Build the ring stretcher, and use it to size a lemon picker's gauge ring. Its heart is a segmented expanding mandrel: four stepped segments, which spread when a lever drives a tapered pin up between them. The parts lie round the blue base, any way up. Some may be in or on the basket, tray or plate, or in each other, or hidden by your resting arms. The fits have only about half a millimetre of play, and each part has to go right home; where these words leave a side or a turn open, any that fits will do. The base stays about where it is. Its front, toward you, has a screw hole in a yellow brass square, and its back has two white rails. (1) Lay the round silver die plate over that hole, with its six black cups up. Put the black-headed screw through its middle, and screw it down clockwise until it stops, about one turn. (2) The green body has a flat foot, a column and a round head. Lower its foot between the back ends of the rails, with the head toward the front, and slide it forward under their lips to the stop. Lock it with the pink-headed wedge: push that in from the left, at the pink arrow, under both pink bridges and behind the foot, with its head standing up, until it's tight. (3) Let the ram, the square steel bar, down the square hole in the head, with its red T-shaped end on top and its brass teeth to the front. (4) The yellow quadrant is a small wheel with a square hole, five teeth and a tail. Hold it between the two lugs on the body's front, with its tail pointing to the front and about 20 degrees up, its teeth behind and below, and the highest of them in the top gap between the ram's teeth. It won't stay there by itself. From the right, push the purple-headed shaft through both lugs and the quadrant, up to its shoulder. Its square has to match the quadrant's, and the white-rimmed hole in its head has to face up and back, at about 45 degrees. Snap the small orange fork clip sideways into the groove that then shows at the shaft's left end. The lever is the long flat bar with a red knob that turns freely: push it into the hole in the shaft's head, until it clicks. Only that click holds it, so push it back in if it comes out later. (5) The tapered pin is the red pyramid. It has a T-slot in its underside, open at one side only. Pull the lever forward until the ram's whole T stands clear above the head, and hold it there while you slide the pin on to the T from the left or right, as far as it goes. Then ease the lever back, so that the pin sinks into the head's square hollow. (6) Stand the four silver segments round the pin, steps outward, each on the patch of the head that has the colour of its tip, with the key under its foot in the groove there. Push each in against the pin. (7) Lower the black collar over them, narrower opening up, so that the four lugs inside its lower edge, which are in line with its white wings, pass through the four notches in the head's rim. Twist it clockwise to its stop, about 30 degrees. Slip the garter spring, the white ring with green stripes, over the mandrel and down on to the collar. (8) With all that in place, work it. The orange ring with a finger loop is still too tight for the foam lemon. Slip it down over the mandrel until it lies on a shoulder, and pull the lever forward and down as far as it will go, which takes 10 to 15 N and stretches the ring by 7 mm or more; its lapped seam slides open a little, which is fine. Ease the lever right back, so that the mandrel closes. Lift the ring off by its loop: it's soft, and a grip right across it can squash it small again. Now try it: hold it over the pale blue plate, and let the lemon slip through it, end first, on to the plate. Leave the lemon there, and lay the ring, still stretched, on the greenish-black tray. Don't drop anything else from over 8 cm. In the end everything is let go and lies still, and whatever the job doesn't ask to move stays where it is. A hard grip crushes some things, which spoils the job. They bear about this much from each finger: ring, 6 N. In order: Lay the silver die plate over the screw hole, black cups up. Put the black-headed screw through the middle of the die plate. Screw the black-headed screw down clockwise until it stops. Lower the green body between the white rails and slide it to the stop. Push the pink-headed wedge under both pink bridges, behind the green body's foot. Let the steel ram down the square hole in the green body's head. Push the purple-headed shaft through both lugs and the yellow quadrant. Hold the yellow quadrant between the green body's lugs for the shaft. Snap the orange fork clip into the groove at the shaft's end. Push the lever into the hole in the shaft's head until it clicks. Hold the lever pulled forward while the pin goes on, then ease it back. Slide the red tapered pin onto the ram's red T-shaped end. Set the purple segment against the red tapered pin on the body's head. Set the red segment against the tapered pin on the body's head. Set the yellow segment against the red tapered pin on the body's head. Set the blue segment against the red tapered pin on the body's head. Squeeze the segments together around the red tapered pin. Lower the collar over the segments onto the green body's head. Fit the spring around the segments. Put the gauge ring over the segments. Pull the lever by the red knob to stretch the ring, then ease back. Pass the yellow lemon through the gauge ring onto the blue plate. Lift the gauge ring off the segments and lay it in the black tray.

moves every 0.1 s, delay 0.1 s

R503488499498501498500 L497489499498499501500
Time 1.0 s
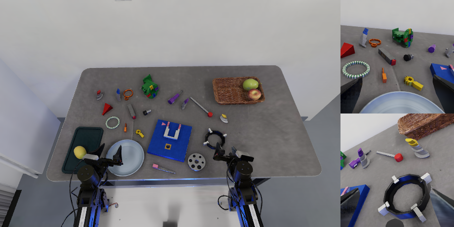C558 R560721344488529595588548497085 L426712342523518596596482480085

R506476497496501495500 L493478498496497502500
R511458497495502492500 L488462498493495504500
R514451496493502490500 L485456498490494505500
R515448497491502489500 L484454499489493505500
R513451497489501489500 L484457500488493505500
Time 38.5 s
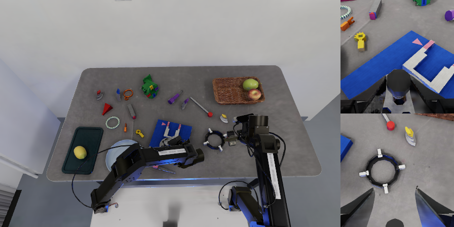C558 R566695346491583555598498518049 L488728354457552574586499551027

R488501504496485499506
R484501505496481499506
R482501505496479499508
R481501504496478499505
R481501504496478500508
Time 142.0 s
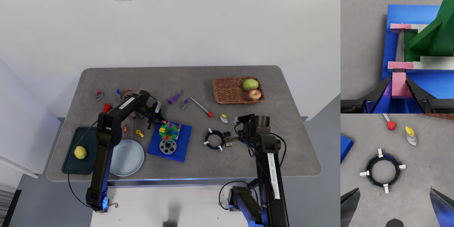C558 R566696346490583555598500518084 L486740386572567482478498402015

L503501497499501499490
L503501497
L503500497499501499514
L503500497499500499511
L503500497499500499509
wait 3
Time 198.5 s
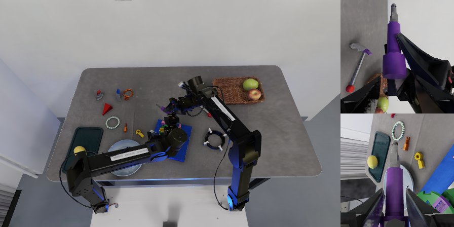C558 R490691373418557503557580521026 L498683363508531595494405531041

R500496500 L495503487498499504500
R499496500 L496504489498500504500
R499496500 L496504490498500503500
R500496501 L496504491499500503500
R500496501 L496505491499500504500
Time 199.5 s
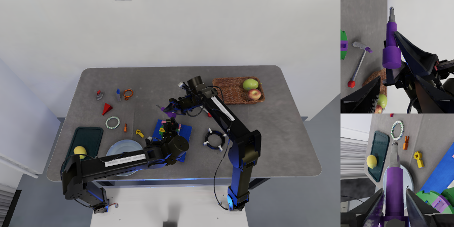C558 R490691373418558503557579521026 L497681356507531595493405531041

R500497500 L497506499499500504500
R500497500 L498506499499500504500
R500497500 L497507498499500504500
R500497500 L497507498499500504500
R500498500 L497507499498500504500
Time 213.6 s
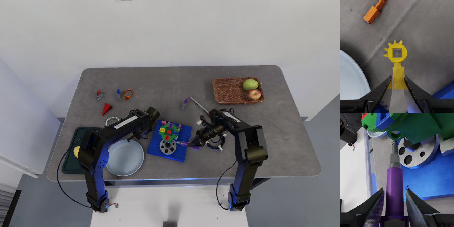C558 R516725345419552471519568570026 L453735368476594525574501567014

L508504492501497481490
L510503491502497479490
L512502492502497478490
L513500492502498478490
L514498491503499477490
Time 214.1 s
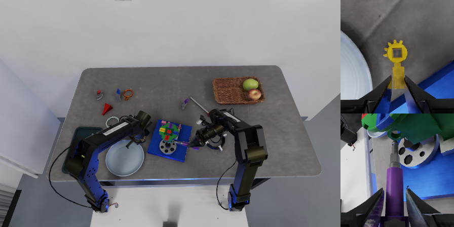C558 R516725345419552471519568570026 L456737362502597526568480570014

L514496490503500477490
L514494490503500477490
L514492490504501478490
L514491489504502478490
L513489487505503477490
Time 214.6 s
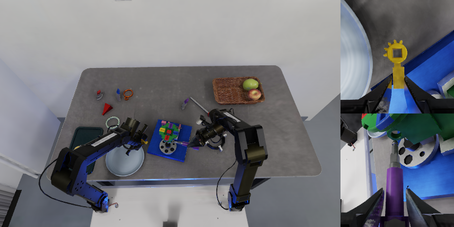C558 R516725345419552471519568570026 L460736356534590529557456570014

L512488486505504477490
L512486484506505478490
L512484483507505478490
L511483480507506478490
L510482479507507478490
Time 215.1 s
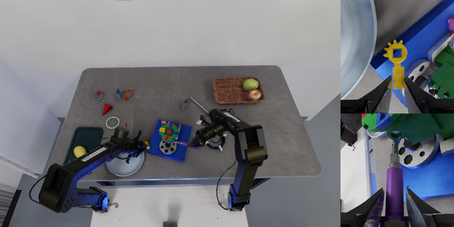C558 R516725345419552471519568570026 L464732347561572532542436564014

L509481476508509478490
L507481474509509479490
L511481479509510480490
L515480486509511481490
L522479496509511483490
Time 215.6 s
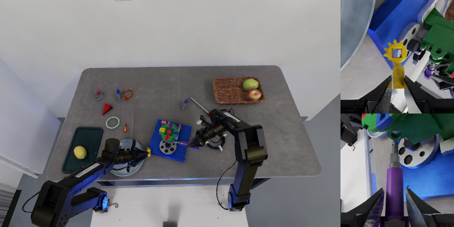C558 R516725345419552471519568570026 L467727336583548529527420554014

L527478503509511484490
L530479505509512484490
L528479503509512485490
L519483501508508489490
L516486499507508490490
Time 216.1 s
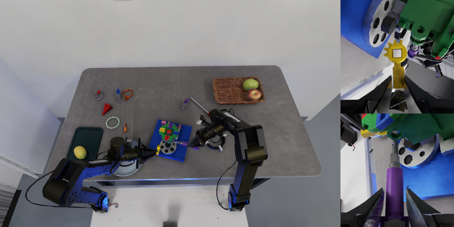C558 R516725345419552471519568570026 L478722337594528519517412544014

L516489497506508491490
L515489496506509491490
L510489496505507494490
L507493499504505495490
L506497501503504496490
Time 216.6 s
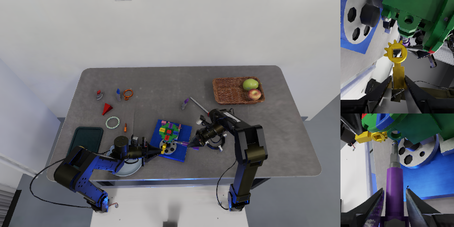C558 R516725345419552471519568570026 L484720337598518512512408538014

L506499502503504496490
L506497501504504496490
L505498501504503497490
L503498502503503498490
L502498500502502498490
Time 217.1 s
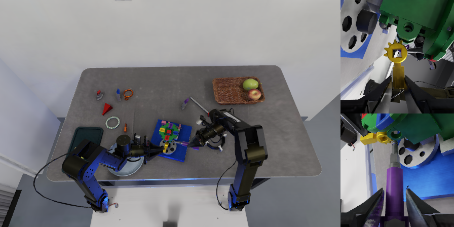C558 R516725345419552471519568570026 L486721339598515510510408537014

L501497498502502499490
L500497499503501499490
L500498499
L501497498503502499490
L501497498503502499490
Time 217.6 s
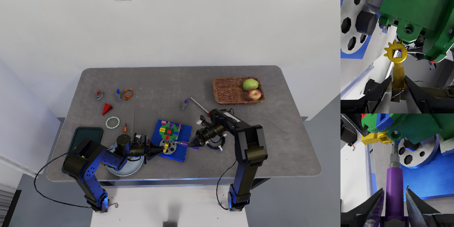C558 R516725345419552471519568570026 L486721339598514509510408537014

L500497498
L500497499
L501497498
L501497498
L501497498
L500497498
L500497499
L501497498
L501497498
L501497498
L500497498
L500497499
L500497499
L501497498
L501497498
L501497498
L501497498
L501497498
L500497499
L500497499503500499490
L500496499504499499490
L499496500504499499490
L499495500504499499490
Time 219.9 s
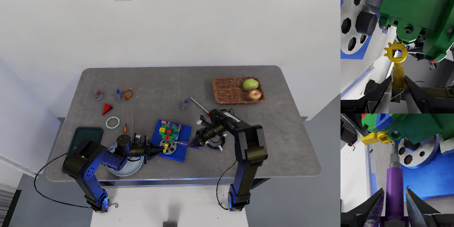C558 R516725345419552471519568570026 L486721339598515510510407536014

L500496499503500499490
L500497498
L500498498
L500498498
L500498499
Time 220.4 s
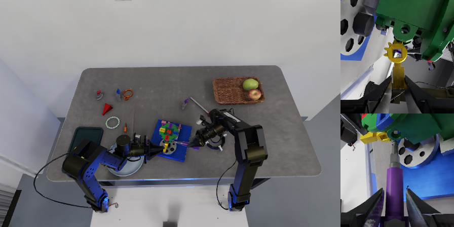C558 R516725345419552471519568570026 L486720340598514512509407535014

L500498499
L500498498
L500498498
L500498499
L499498499
L500498498
L500498498
L500498498
L500498498
L500498498
L500498498
L500498498
L500498499
L500498499
L500498498
L500499498
L500498499
L500498499
L500499498
L500499498
L500499501
L501500503
L502499504
L502499505
L501499505
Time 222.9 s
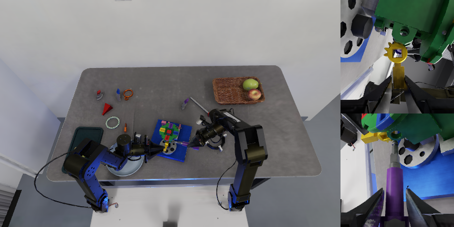C558 R516725345419552471519568570026 L486720340599514510509407535014

L500500500500500500490
L500500500500500500490
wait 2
L499500501
hold
L500501503
L500501505500499500490
L501501507
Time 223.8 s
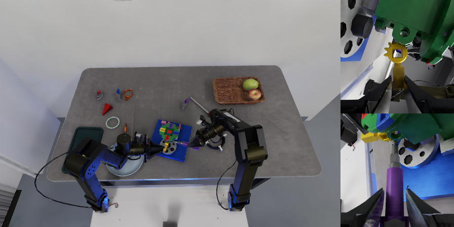C558 R516725345419552471519568570026 L486720340599513508509407535014

L502500510
L500500500500500500490
L500500500500500500490
hold
hold
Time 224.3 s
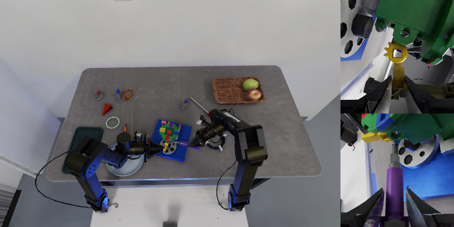C558 R516725345419552471519568570026 L486720341599513507510407536014

hold
L500500500501498500490
L499500499502497500490
L499500499502496500490
L499499498502497500490
L499498498
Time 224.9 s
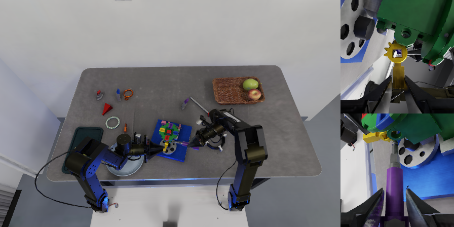C558 R516725345419552471519568570026 L486721341599513511509407535014

L499498499
hold
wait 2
L500499498
hold
hold
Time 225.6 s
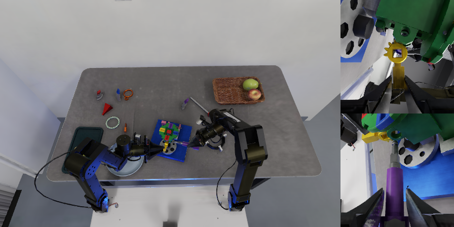C558 R516725345419552471519568570026 L486721340598513511509406534014

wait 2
L500500501
L500500502
L501500504
L501500505
L501500506
L501501506
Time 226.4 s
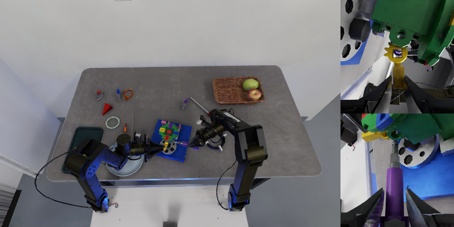C558 R516725345419552471519568570026 L486720342599513512508406533014

L501501507
L501502507
L501502507
L501502507
L501501506
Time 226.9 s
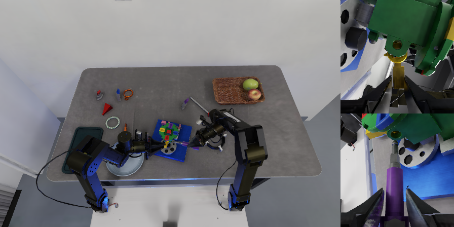C558 R516725345419552471519568570026 L487720345599513511508406533014

L501501505
L500502503
L500502503
L500501502
L500501502
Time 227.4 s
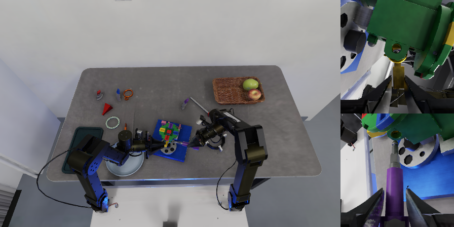C558 R516725345419552471519568570026 L487720345599513510508406534014

L500501502
L500501502
L500501502
L500501502
L500501502
L500501502
L500501502
L499502501
L499502500
L499503501
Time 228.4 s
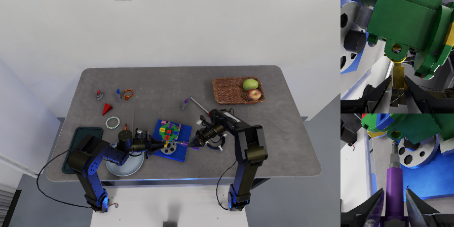C558 R516725345419552471519568570026 L487720345599513510509406534014

L499503501499500501490
L499503501
L500502501
hold
hold
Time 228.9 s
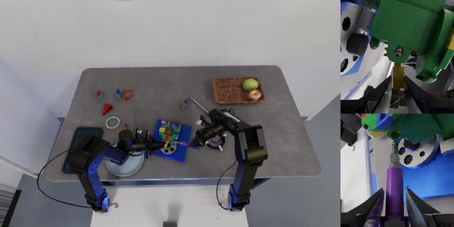C558 R516725345419552471519568570026 L488721346599514510509406534014

L499502499
L499502499
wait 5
R498500500500501500490
R495500501
R494499502500502500490
R494498503
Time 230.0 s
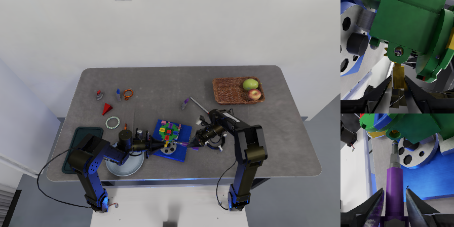C558 R515726345419552472520569570026 L487721346599513510509406534014

R496498502
R497498501
R498498501
R498498500
R498498500
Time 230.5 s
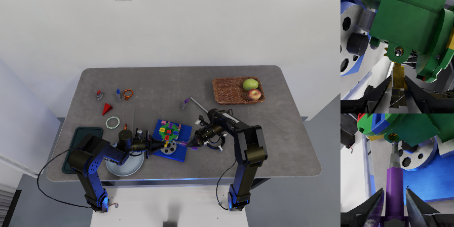C558 R514726346419552473521569570026 L487721346599513510509406534014

R499497500
R499497501
R499497500
R499497500
R499497501
R499497501
R499497500
R499497500
R499497500
R499497500
R499498500
R499498500
R499498500
R499498500
R499498500
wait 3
R498499501
R496499501500500501490
R494499502
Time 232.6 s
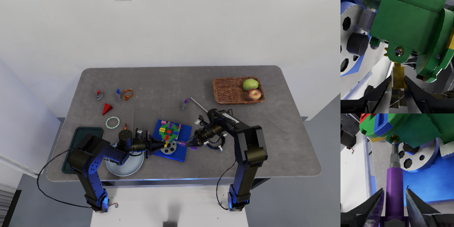C558 R513725346419552473520569570026 L487721346599513510509406534014

R493499503
R495500503
R494500504
R493501504
R494501503
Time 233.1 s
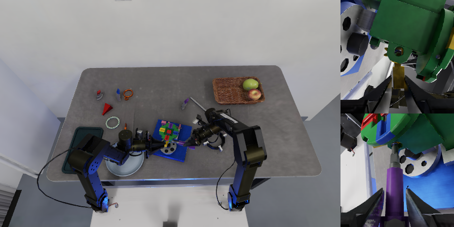C558 R511724346418551473520569570026 L487721346599513510509406534014

R495501503
R493501504
R493501504
R494500503
R496500502
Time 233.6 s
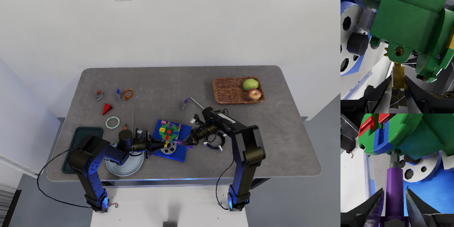C558 R508725347419552473520569570026 L487721346599513510509406534014

R497500502
R498500502
R498500502
R498500502
hold
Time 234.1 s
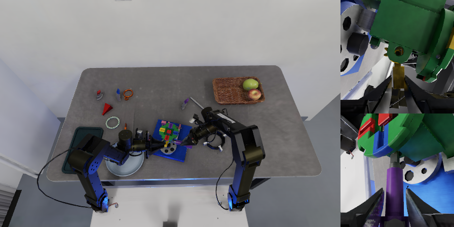C558 R508725347419552473520569570026 L487721346599513510509406534014

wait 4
R499500501 L500499500
R497500502500500501490 L500498500
R496500502
R494500502
R492500503
R492500505
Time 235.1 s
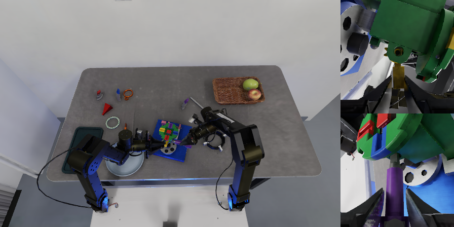C558 R507725348418551472520570569026 L487721346598514510509407535014

R492500504
R491500504
R500500500500500500490 L500500500
R500500500
hold
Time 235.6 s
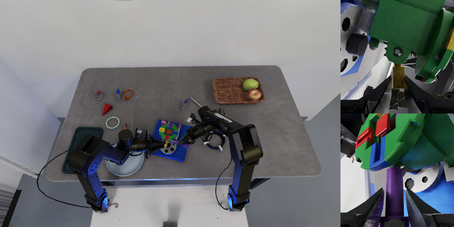C558 R504725349418551472520570569026 L487721346598514511509407534014

hold
hold
R499500500501500500490
R498500500503500500490
R496500500503500500490
R495500501
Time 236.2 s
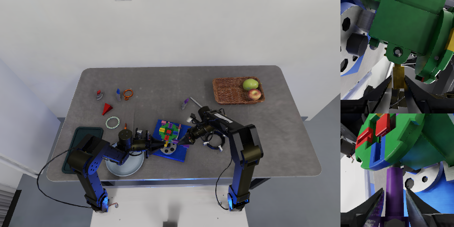C558 R504725348418551473520570569026 L487721346599514510509407535014

R494499503
R493499503
R500500500500500500490
R500500500
hold
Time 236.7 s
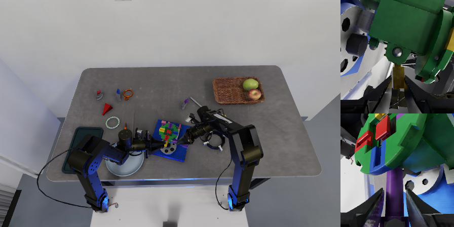C558 R503725349418551473521570569026 L487721346599514510509406534014

hold
L500500500500499500514
L500500500500499500511
L501499500500500500509
L502494499
L502494498502502498500
